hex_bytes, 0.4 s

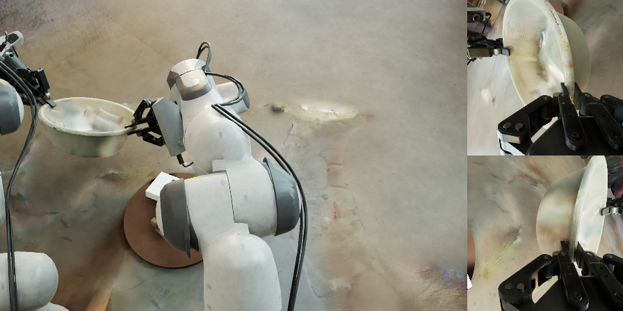R -276 966 765, -89 46 6, -32 -70 63, 15. L -513 959 845, 69 58 -43, -70 68 -23, 12. Camera 1145, 0 82 57, 100 0 0

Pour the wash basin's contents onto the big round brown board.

70277B9067EE6584DEFEC72693985187A5F7AC1FFE
